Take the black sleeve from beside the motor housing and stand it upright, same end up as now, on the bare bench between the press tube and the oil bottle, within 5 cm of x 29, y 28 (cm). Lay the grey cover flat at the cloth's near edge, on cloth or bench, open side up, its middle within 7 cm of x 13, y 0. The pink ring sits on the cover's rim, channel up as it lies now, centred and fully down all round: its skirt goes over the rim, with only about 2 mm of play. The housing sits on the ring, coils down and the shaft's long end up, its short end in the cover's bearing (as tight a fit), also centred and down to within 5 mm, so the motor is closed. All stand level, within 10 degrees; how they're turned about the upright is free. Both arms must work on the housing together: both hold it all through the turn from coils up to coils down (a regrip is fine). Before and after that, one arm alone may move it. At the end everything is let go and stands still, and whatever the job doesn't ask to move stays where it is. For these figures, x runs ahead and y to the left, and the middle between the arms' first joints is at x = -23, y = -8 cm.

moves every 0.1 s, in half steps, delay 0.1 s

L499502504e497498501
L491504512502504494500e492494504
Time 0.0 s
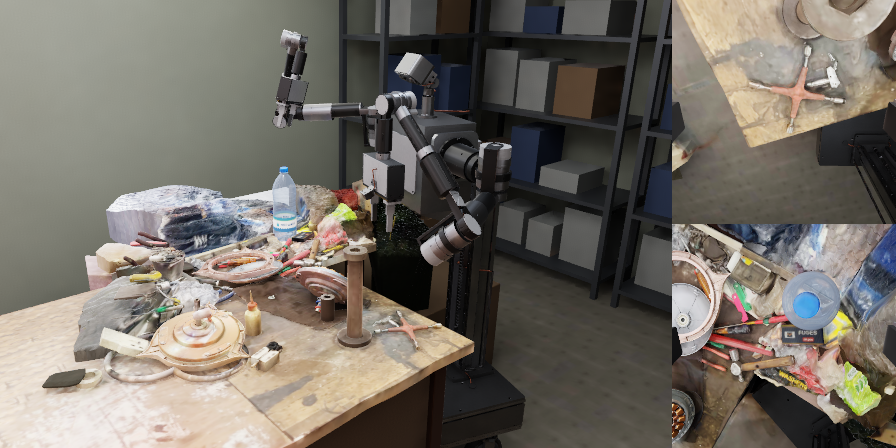C520 R450603799475596490534518592082e444605846 L529630606501600499465501594082e570615560

L487508523504508489500e485488507
L484514532506510485500e478482509
L480520542507512481500e472478513
L479524550509514476500e467472515
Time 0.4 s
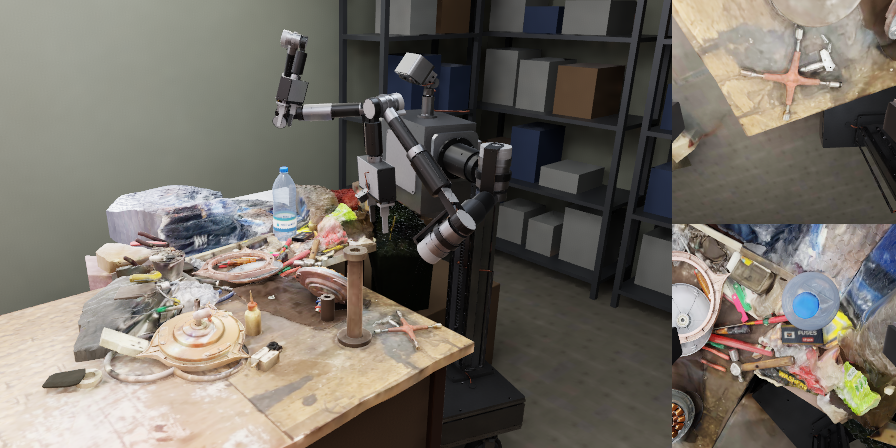C520 R450603799475596490534518592082e444605846 L527634614513599503473501596082e566612562

L479526556510514472500e461466520
L478530560510512472500e457464523
L477534562511508470500e455460528
L475536561511504470500e454456532
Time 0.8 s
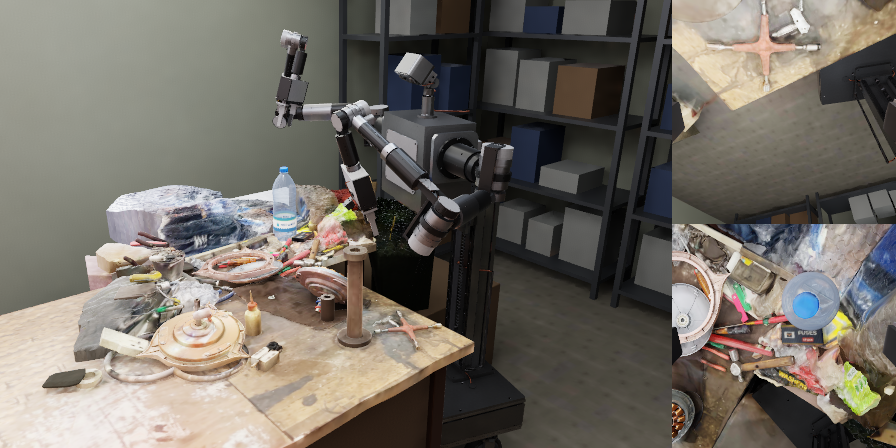C520 R450603799475596490534518592082e444605846 L523640627536593510482496598082e557605567

L474538559509502469500e453452536
L472540553509498471500e451450539
L466544547507492475500e454452543
L462548539504486478500e455450545
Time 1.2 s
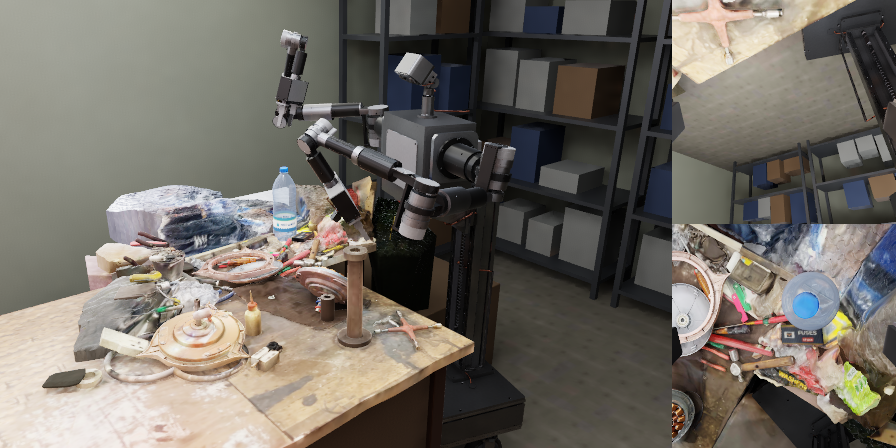C520 R450603799475596490534518592082e444605846 L518649640555581518480492598082e547595575

L455550530501482481500e458450549
L449552517499480487500e460452549
L443554504496478492500e467454550
L438552490494476498500e469456548
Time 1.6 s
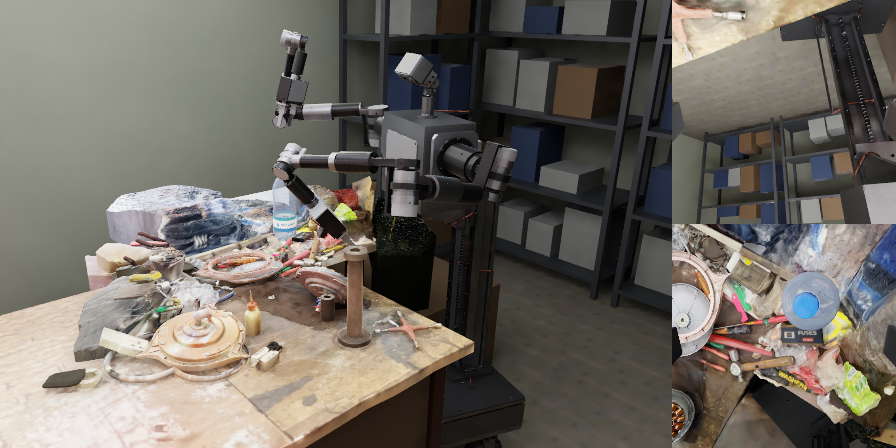C520 R450603799475596490534518592082e444605846 L508660646561574528465493593082e539585586

L436548478490476503500e474458548
L433544467487476506500e476462547
L432538458488478508500e480466544
L435532450488480510500e483470541
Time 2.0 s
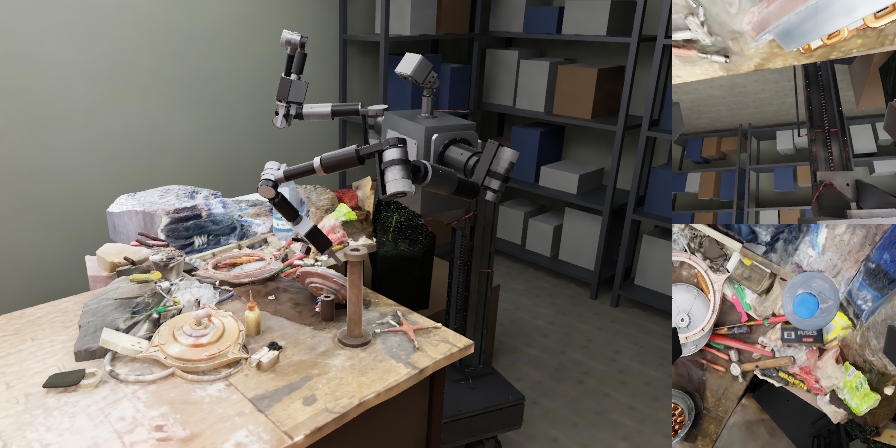C520 R450603799475596490534518592082e444605846 L496669643555577533451497587082e534578594

L440524448487482512500e487472536
L447516448487486512500e491476529
L455510454488490510500e492482522
L466506464490492509500e496486518
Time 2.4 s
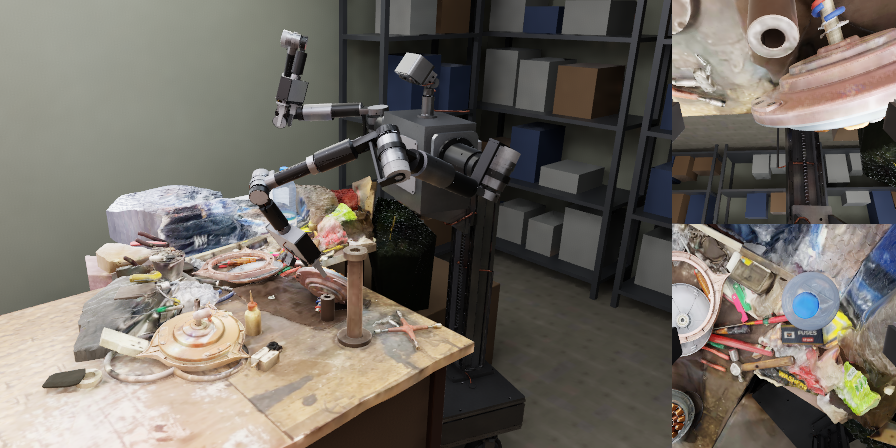C520 R450603799475596490534518592082e444605846 L484674633544584533440500580082e531573601

L479502477495496507500e498490510
L490498488e499496504
L495500492
L495500492
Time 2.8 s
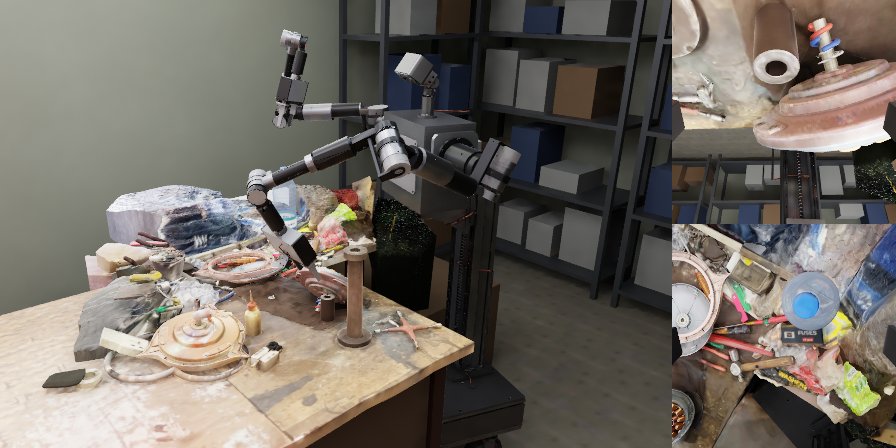C520 R450603799475596490534518592082e444605846 L482675630541585532438500579082e530572603

L494498493
L494498493
L496500494
L497500497
L497498497
hold
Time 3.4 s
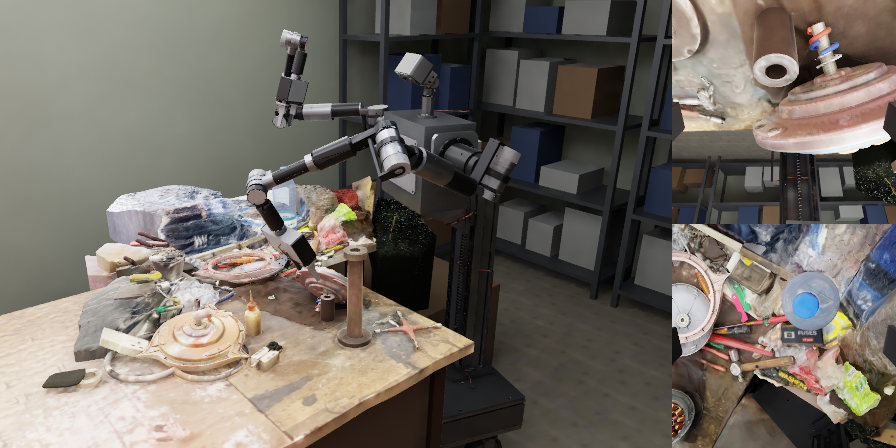C520 R450603799475596490534518592082e444605846 L481675630540586532438499579082e530572603

hold
hold
R500502494e501500498
R503506480500498496500e500498496
R508510462500496489500e500496489
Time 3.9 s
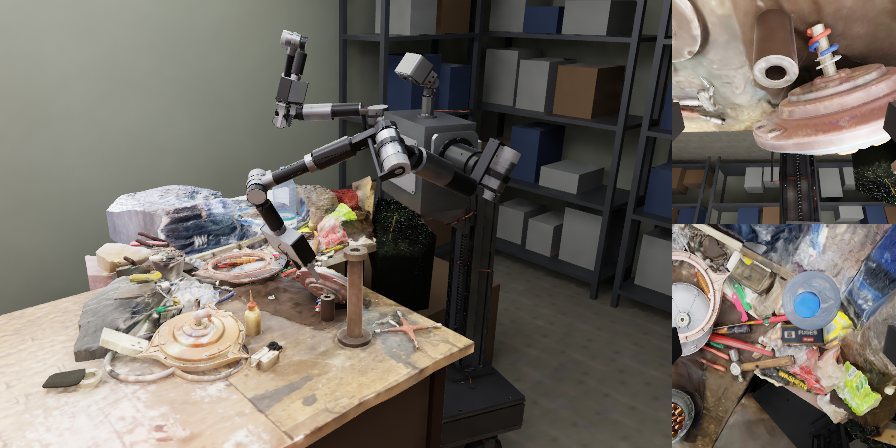C520 R451604797476597490533518592082e444605845 L481675630540586532438500579082e530572603

R510518444500494487500e499494485
R514526428502494484500e499492480
R518534417503496480500e500490477
R523542408504498478500e499488474
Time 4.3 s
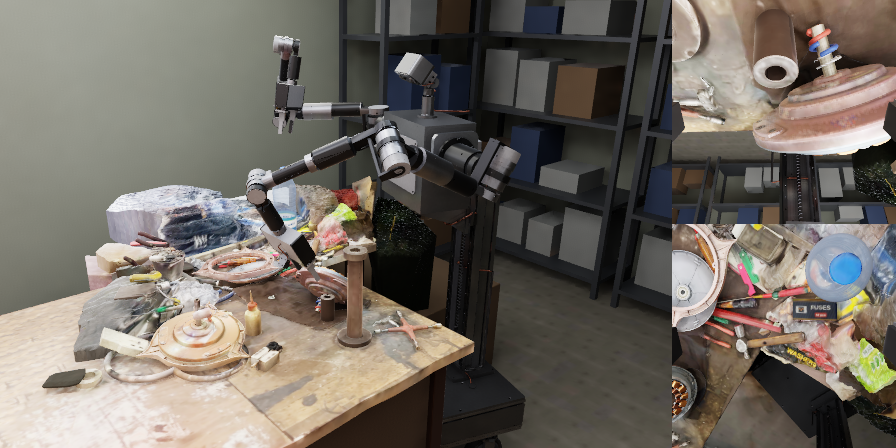C520 R454609781489599489532514594082e443603842 L481675630540586532438500579082e530572603

R525552403505502476500e500486472
R525562403505506474500e500484472
R523572404507510475500e502482471
R518582406508514478500e503480469
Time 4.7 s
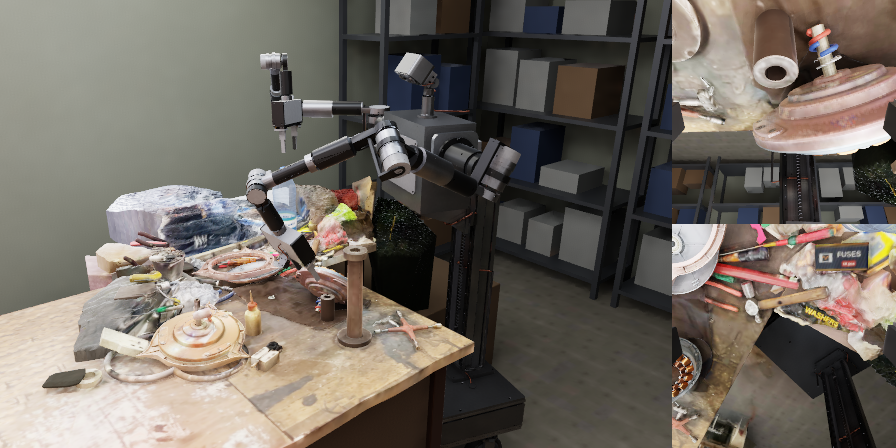C520 R459622759508599492538505593082e444600836 L481675630540586532438500579082e530572603

R511590412510520480500e503478469
R501596423511524483500e504474472
R486600433509528488500e505472474
R470602444508532495500e505472474
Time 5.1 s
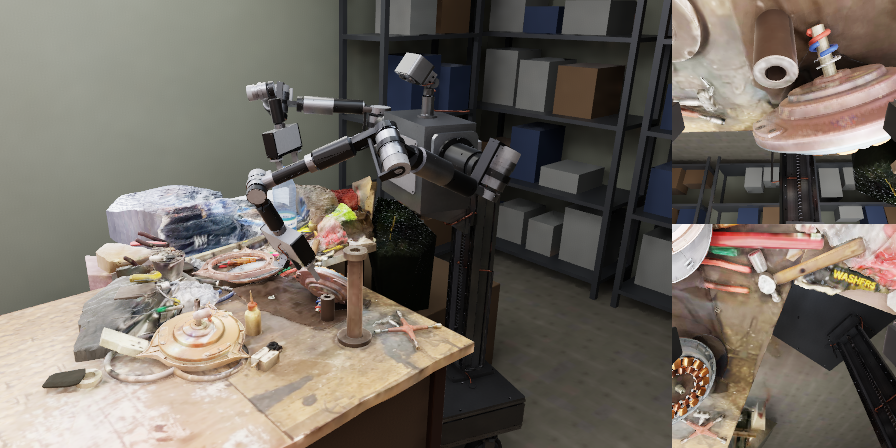C520 R459643741520598494554494584082e444595829 L481675630540586532438500579082e530572603

R457602456509532499500e506472472
R445598469509532503500e507472475
R434590482508532507500e506472477
R426576492505528508500e507472481
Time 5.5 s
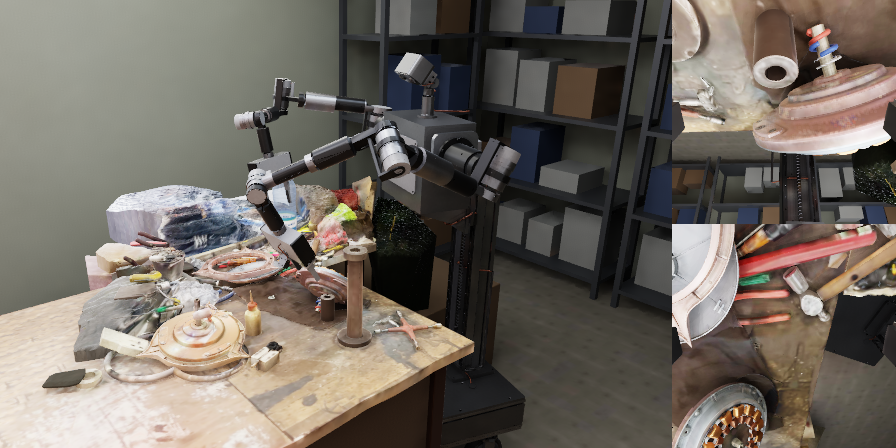C520 R447664733517598494573491567082e446589825 L481675630540586532438500579082e530572603

R423564499505526510500e506474483
R427550503504522512500e506478485
R438536505502518511500e504482489
R453524506501514509500e505486493
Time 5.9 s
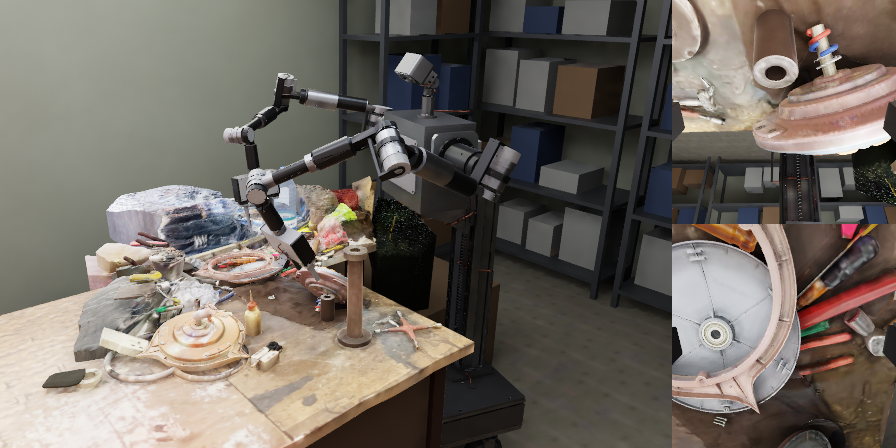C520 R432676733508599494584496553082e447585821 L481675630540586532438500579082e530572603

R475514505502506505500e501492496
R490504503e501498498
hold
hold
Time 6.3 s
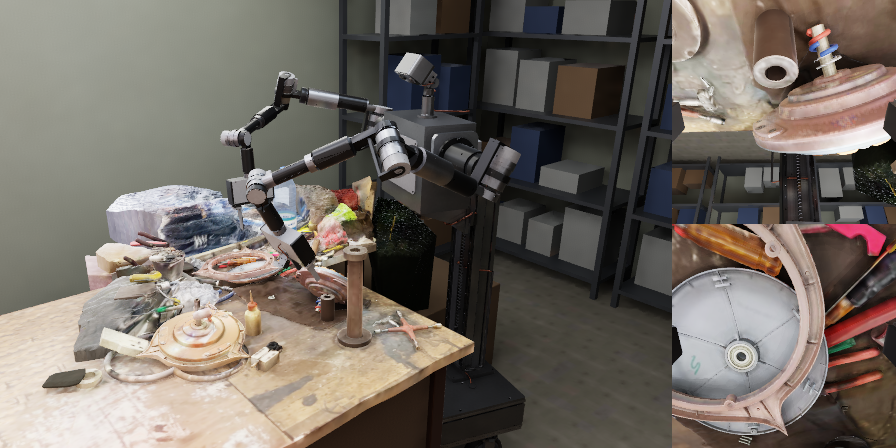C520 R429677733506600494586497551082e447584820 L481675630540586532438500579082e530572603

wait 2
R503504499 L504504501500498500500
R504508500 L506508502
R507514498500500500495 L508514501498494499495
R508518496498500499495 L510518502498492499495e516526457
R510520495498500499494 L514520503500494500494e520536446
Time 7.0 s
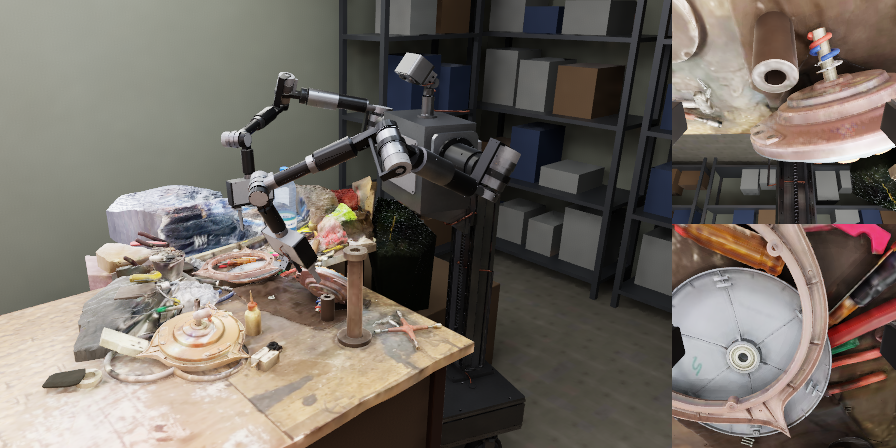C520 R429679732506600494586498551079e447584820 L482677630539587531435501576079e531572601

R512520496500500500495 L512524509504492501494
R512522496500500500494 L514524503501492498493
R510522495500500500494 L514522503501492498494
R512522496500500500493 L513524505500492500493e518528462
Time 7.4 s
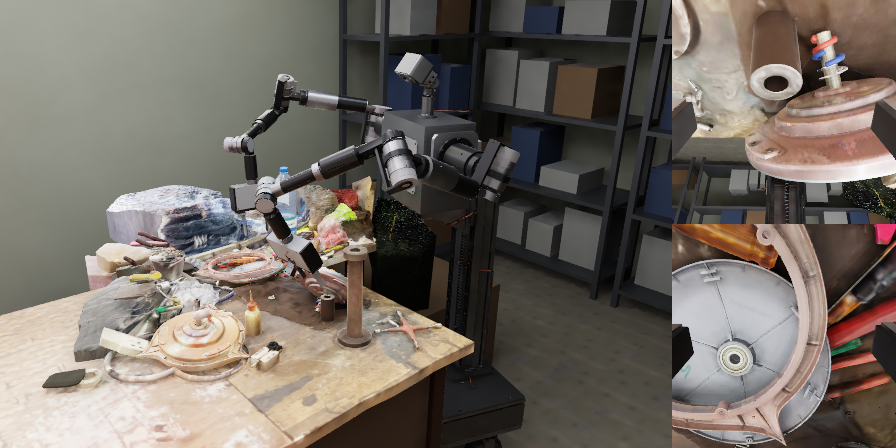C520 R432684731506600493586498550071e447586820 L485682631537586535431500573071e535577593

R512522496500500500495 L514524503500492500494e522532457
R511522498501500498494 L512522507502492501493
R510522495500500500494 L514522503500492500494
R510522495500500500493 L513524505
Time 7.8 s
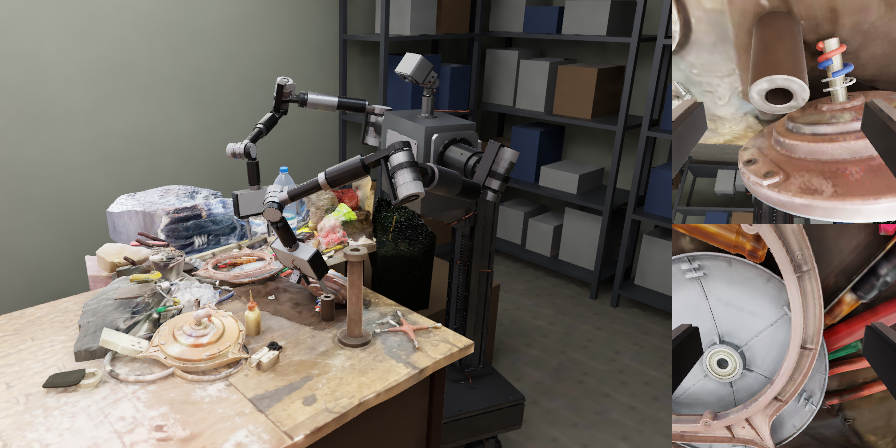C520 R434689730506600493586498550063e446589818 L487687632535586537427500568062e538581588

R512522496501500498494 L512524507500496500500e510522480
R512522496500500500493 L512522509e510526480
R512522496500500500495 L511522510
R512520496500500500494 L509524510
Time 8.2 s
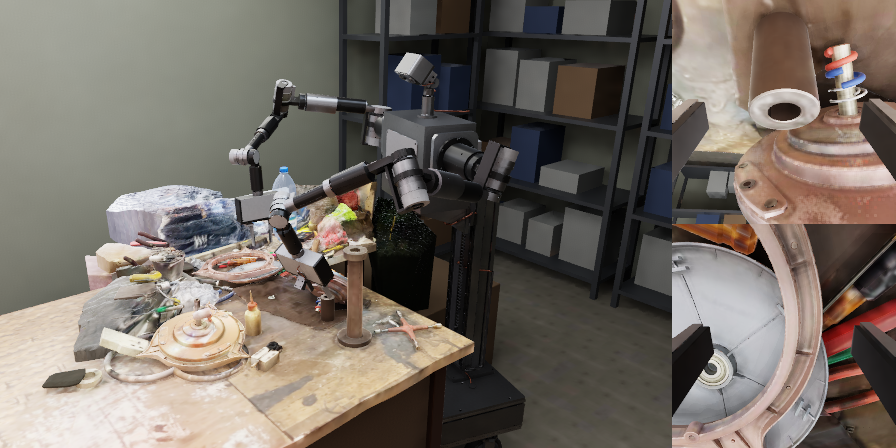C520 R436693729506600493586498550055e446591817 L490692634534586538426500567062e539584585

R510522495500500500494 L511524510
R510522495500500500494 L511524510
R510522495500500500495 L509524510
R510524497 L509524510
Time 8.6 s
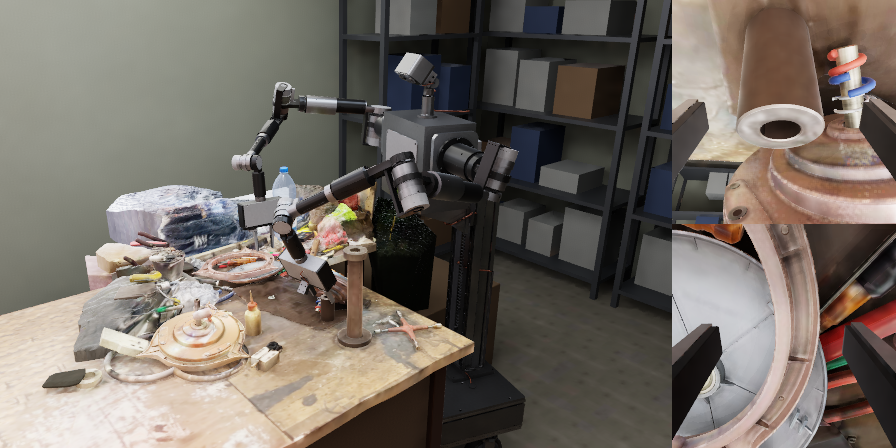C520 R438698728506600493586498550048e446593816 L492697636534586538426500567062e539586585

R507526498 L511522510
R505526498 L511522510
R503524499 L510520508
R500514500 L505512504
